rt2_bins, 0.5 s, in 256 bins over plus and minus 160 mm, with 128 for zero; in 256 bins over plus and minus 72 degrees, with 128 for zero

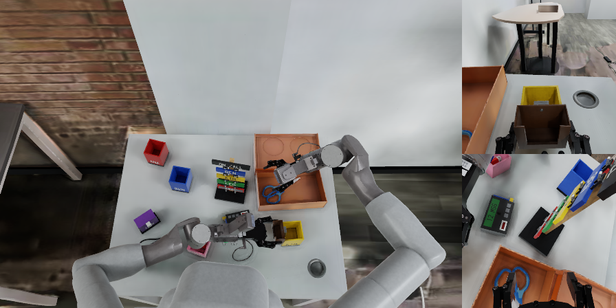R 465 -151 143, 0 64 -77, 87 38 32, 70. L 298 -167 82, 9 -96 -26, -100 -10 0, 63. Camera 15 -21 1214, 45 1 -89, 2 -100 0

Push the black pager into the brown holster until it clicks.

0 105 143 113 117 129 119 0 129 156 165 117 133 136 173
